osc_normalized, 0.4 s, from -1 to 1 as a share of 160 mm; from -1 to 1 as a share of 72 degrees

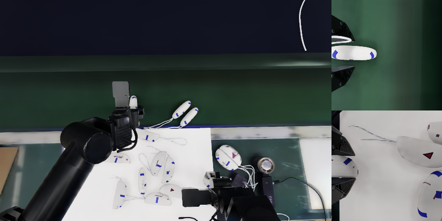R 30 -159 22, -1 0 -100, 100 1 -1, 40. L 323 134 29, 43 1 -90, 1 -100 0, 46. Camera 165 19 752, 20 -3 -98, -2 -100 2

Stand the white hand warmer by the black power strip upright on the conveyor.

[0.058, 0.009, 0.319, 0.013, 0.013, -0.035, 0.42, -0.185, -0.126, 0.308, -0.043, 0.004, -0.011, -0.01]
